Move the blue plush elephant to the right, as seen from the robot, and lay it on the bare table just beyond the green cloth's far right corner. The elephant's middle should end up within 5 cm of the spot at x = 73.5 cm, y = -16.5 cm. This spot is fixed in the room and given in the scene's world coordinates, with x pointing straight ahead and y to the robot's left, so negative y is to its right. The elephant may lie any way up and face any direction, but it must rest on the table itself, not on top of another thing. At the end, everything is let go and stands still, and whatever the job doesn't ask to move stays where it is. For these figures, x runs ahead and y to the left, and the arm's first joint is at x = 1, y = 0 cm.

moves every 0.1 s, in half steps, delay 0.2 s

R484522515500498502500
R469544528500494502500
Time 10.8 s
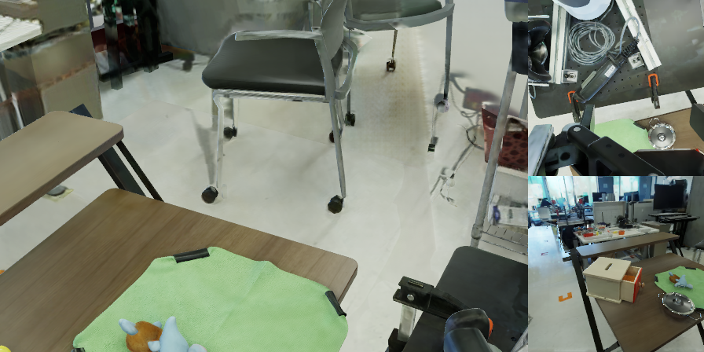C532 R539528323520598500433514427089e638463286

R468548532500494502500
R462558538500492502500
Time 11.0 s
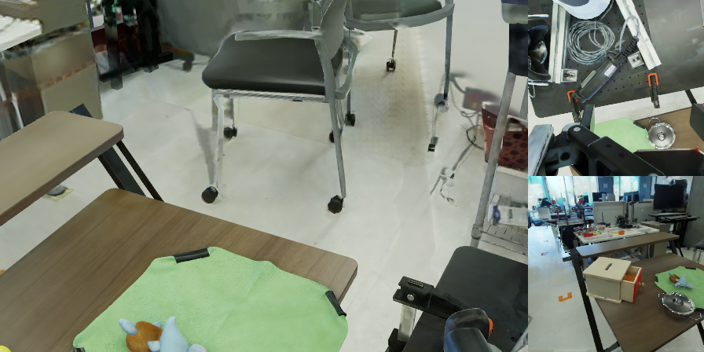C532 R537529324519598500433513427089e637462286

R459562546500490502500
R455568553499490504500
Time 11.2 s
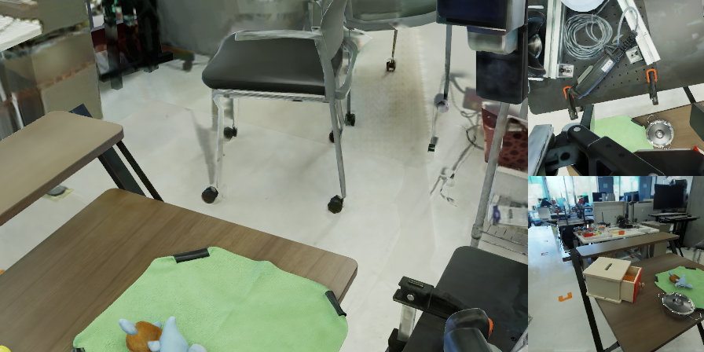C532 R535533325519598500434513426089e635460287

R465552545499492504500
R464554547499492504500
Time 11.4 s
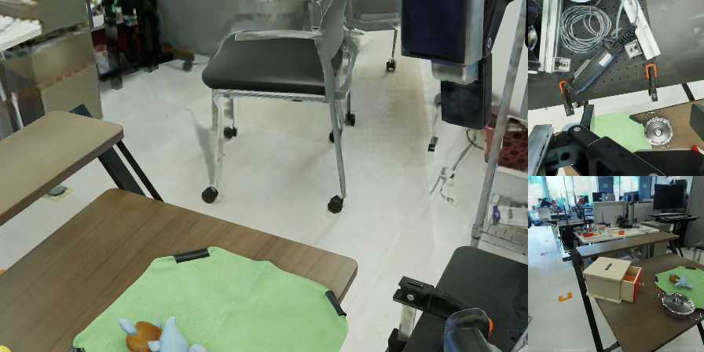C532 R532537327518598501435512425089e633459289

R460556550499490504500
R454564555499488504500
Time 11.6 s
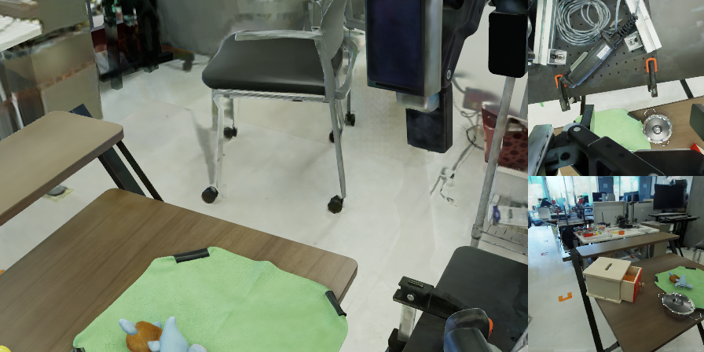C532 R529542331517599500436511424089e629457291

R464554547500490502500
R462558549500490502500
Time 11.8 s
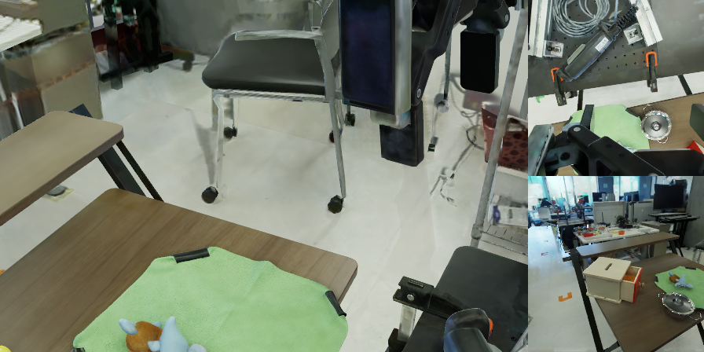C532 R525547334515599501438510423089e626455293

R458560550500490502500
R452566555499490504500
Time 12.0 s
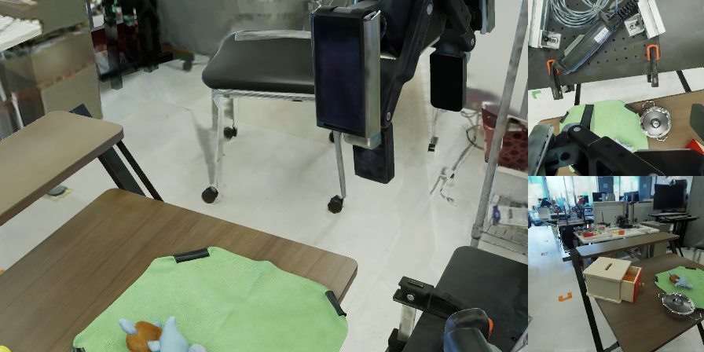C532 R523551337515599501439510421089e621453295

R462554547500492502500
R462558549500490502500
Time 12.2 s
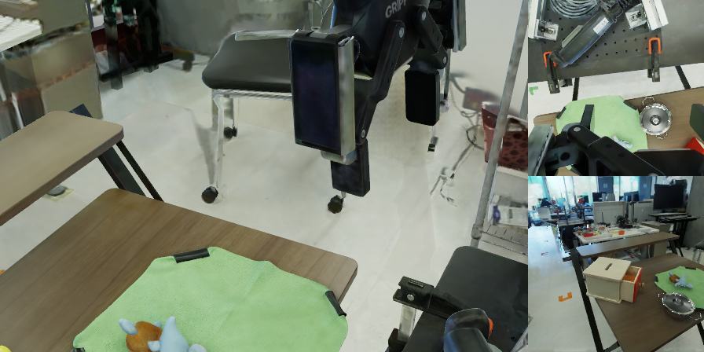C532 R520554339514599501440509420089e618452297

R458558550499490504500
R450564554499488504500
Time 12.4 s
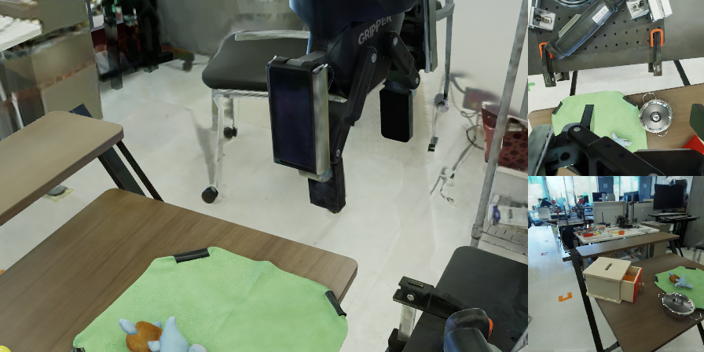C532 R517560342513599501442509419089e612450300

R459552546499490504500
R456554549500490502500
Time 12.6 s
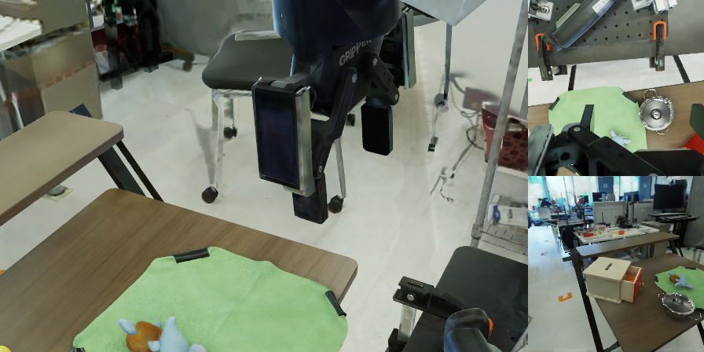C532 R514565345512599501443508418089e608450303

R449556552499490504500
R444560557499490504500
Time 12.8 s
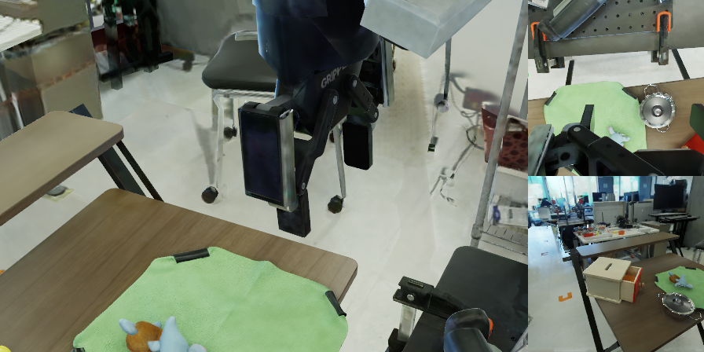C532 R512568347511599501444507417089e604449305

R454550549497492503500
R451554550498490501500
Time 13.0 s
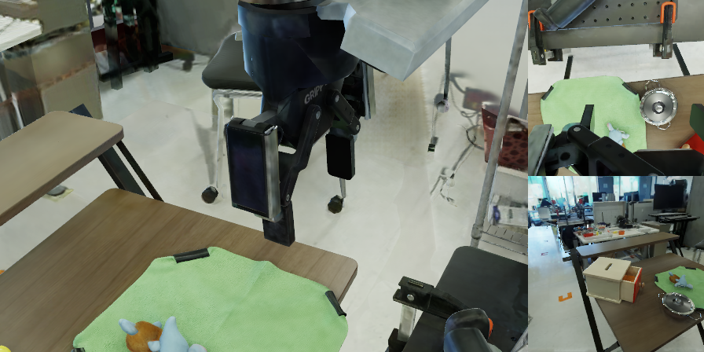C532 R508573351510600502446506416089e599449309

R447558553499490504500
R441564558499488504500
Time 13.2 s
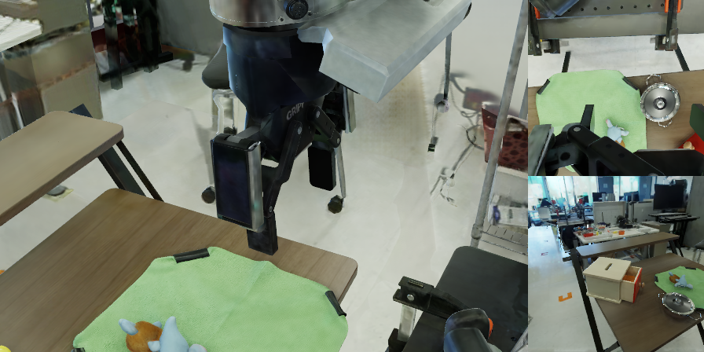C532 R506578353509600501447505415089e594449313

R452554548499490504500
R451558550499490504500
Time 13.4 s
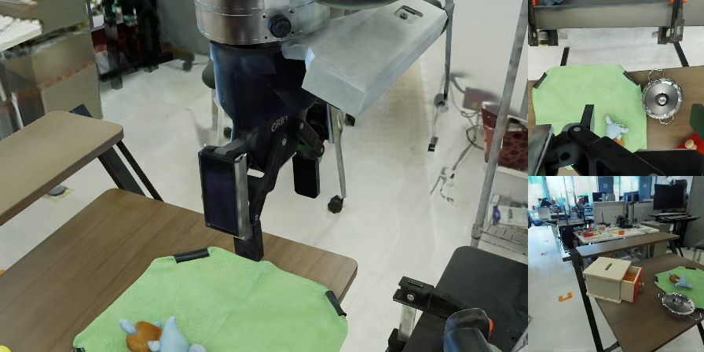C532 R502582356508600501449505414089e589450317

R447560553499490504500
R444564557499488504500
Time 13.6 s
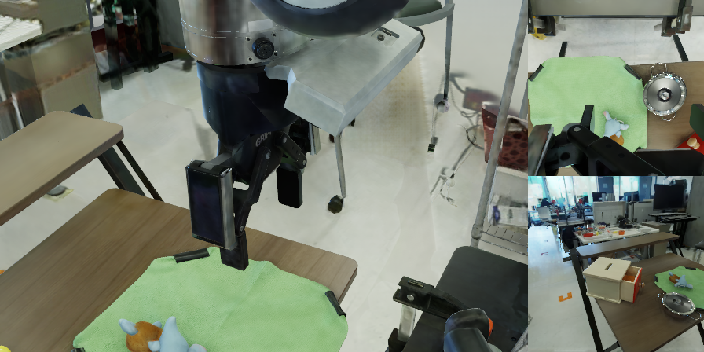C532 R500586359507600501451504413089e584451321

R451554550499490504500
R449558552499490504500
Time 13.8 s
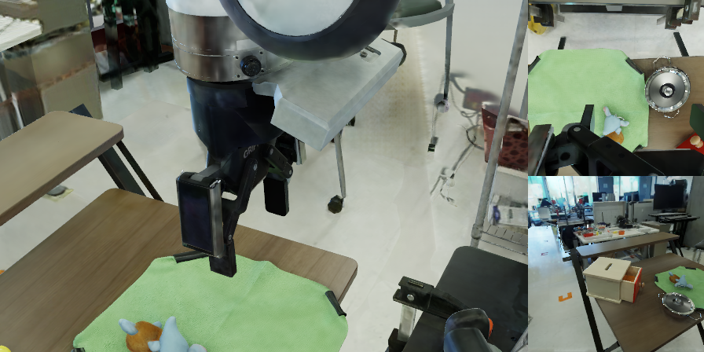C532 R497590362506600501453504412089e579453325

R447560553499490504500
R441566558499488504500
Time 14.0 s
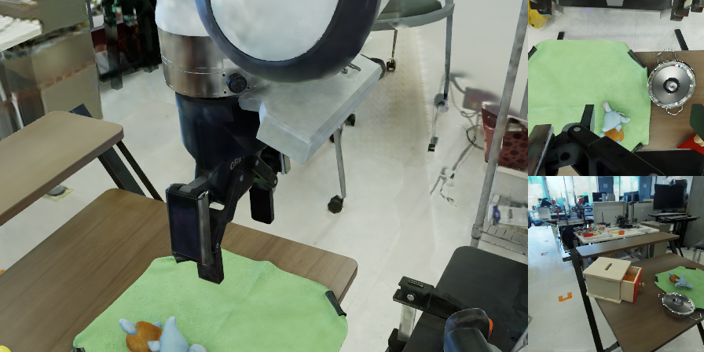C532 R494595364505600500454503411089e575455328

R451556550499490504500
R449560552499490504500
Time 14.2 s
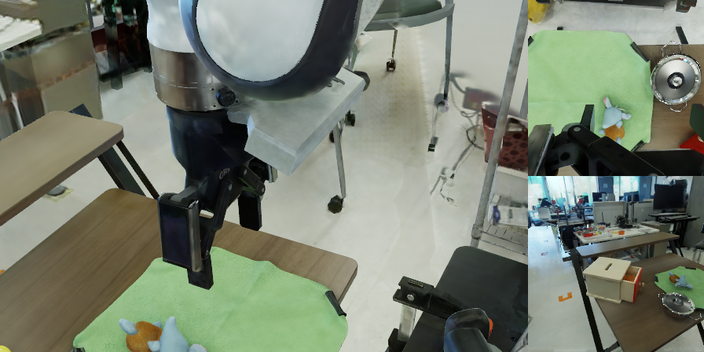C532 R491599367504600500456502410089e571457332

R446562555501490504500
R441568558501488506500
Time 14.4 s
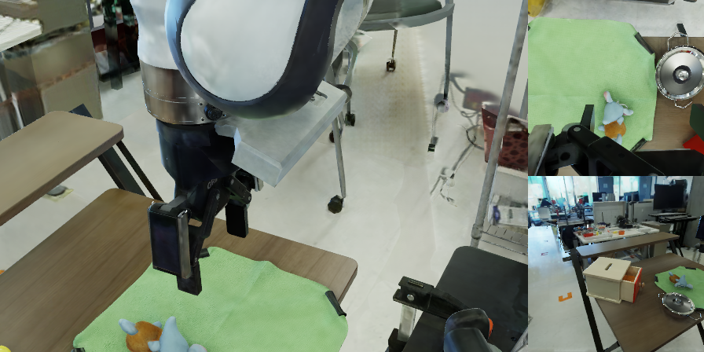C532 R488604370504600500457501410089e567460336

R451556550501490504500
R449560552499492504500
